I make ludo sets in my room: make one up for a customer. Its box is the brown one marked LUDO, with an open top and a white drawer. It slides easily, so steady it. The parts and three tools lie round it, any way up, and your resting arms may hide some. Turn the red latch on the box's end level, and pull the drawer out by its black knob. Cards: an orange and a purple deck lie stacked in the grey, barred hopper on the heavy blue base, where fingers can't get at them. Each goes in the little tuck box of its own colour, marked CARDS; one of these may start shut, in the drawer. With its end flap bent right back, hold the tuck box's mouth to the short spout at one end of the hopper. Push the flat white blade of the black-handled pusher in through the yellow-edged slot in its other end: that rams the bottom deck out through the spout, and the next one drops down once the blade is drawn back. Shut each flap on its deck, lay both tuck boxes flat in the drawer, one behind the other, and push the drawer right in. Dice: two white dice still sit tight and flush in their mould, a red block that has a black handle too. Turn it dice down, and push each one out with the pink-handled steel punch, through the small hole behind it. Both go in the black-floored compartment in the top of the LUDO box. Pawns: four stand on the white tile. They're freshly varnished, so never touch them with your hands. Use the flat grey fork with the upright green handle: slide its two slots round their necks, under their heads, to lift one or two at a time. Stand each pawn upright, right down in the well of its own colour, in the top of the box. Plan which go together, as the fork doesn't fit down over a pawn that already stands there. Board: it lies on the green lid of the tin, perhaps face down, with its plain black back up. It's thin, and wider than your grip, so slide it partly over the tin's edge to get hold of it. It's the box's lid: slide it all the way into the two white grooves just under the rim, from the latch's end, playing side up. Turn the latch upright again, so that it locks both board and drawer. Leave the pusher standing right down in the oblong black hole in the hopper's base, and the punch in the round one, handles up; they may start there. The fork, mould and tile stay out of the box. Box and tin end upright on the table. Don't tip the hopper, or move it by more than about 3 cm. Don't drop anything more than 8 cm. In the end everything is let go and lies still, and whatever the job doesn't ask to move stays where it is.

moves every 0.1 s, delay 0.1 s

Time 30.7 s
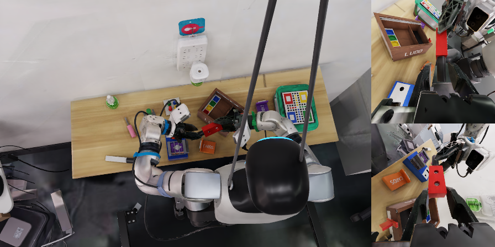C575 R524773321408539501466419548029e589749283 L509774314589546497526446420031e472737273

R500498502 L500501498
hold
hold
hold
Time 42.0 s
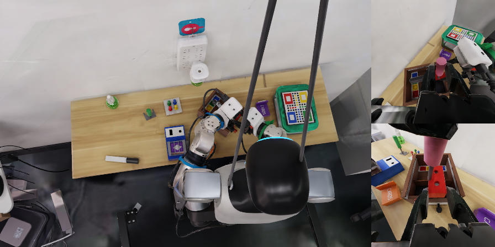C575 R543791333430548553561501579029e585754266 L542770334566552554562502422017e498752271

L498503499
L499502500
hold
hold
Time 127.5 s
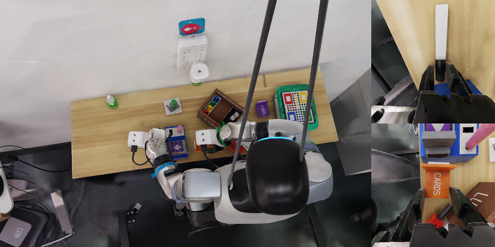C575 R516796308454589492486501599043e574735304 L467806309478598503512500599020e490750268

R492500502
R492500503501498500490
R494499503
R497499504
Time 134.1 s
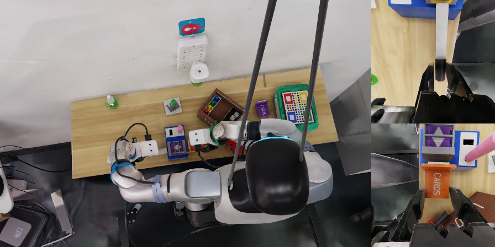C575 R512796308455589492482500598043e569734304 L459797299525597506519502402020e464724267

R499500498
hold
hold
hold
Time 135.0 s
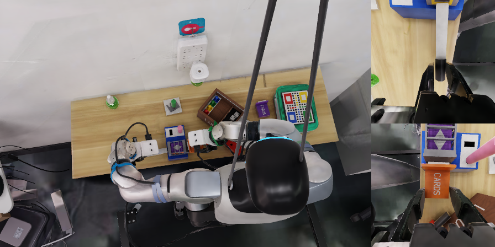C575 R511796308455589491482501598043e568734304 L459797299524597507519502402020e464724266

L507501501
L507501501
L507501501
L505501500
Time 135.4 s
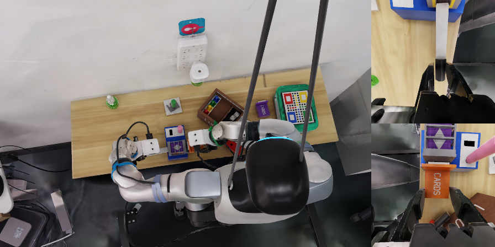C575 R511797308455589491482500598043e568734304 L460796300524597505520501402020e464723267

L505502499
L505502499
L505502500
L505502500
L505501499
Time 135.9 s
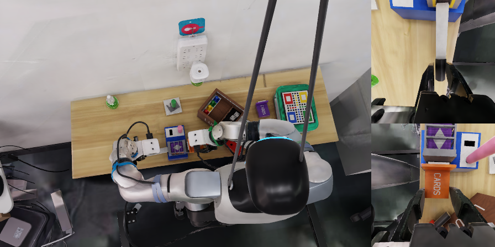C575 R511797308455589491482500598043e568734304 L460796300524597505520500402020e464723267

L505501500
L505501500
hold
L496499499
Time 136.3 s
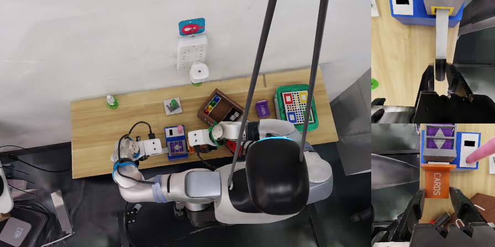C575 R511797308455589491482501598043e568734304 L462797300526596506519501402020e464724267

L496499499
L499500500
L502500501499500500490
L505501502
L505501502
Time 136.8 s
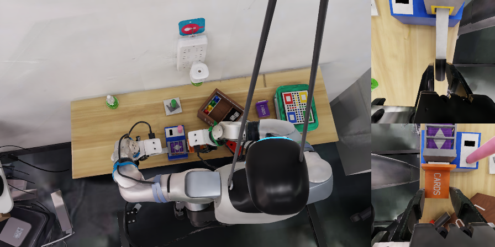C575 R511797308455589491482501598043e568734304 L462797300526597505519500402020e464724267

L507501503500501498490
L508501503
L509501503501502498490
L506501502
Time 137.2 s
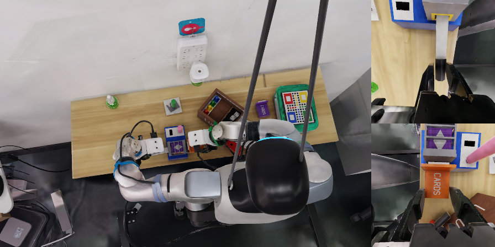C575 R511797308455589491482501598043e568734304 L464797301527596504518499402020e464724267

L507501502
L508501502
L510501503500501499490
L506501501
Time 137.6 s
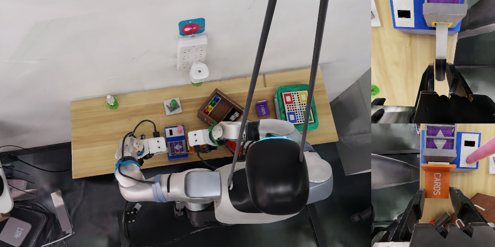C575 R511797308455589491482501598043e568734304 L467797301528596504517499401020e464724267

L506501502
L508501502
L510501503501502499490
L507501503
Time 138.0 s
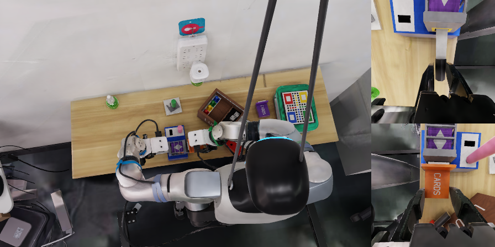C575 R511797308455589491482501598043e568734304 L469797302529596504517499401020e464724267

L507501502
L508500502
L510500503
L507500502
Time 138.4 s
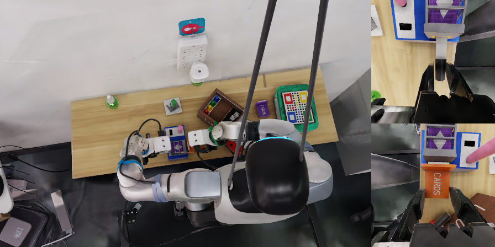C575 R511797308455589491482501598043e568734304 L471797302530595504516499401020e464724267

L506501501500501501490
L507501501
L508500502
L507500501
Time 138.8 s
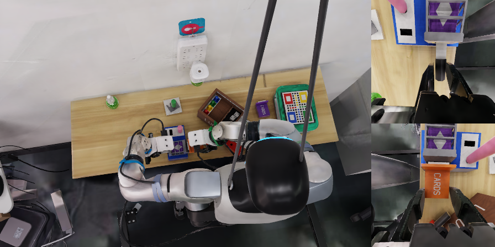C575 R511797308455589491482501598043e568734304 L473797303529596504516499401020e464724267

L507500501
L508501501
L509501502
L507501501
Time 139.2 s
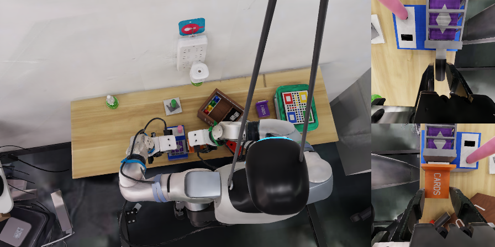C575 R511797308455589491482501598043e568734304 L475797303529596504516499401020e464724267

L508501501501502500490
L510501501
L512501501
L510501501
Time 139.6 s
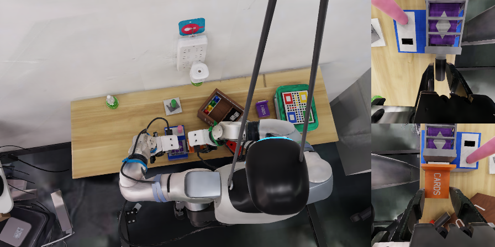C575 R511797308455589491482501598043e568734304 L477797303528596504515500401020e464725267

L507501501
L505501500
L504501500
L504501500
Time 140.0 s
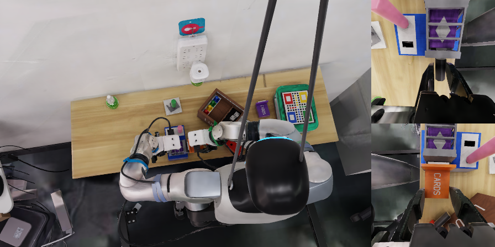C575 R511797308455589491482501598042e568734304 L478797304528596504514500401020e464725267

L504501500
L504501500
L504501500
L503501500
L504500500
L505500500
L505500500
L504500500
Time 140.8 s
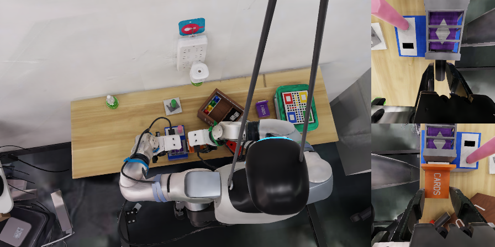C575 R511797308455589491482501598042e568734304 L478797304528596504514500401020e464725267

L503500500
L503500500
L503500500
L503500500
L503500500
L503500500
R505500501 L502499500500500499514
R511500502 L501499500500500499512
